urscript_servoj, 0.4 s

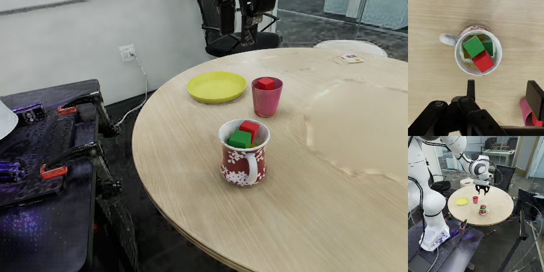R joints -5 0 -13 -139 -1 139 -27, 459 -151 266, -1 1 -100, -13 99 2, 56. Camera 306 -496 375, 20 77 -61, 95 -31 -9
servoj([-0.0908, -0.0069, -0.2262, -2.4254, -0.0114, 2.4250, -0.4635])
rq_move(93)

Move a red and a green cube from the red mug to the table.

servoj([-0.0965, 0.0070, -0.2277, -2.4110, -0.0109, 2.4322, -0.4793])
rq_move(91)
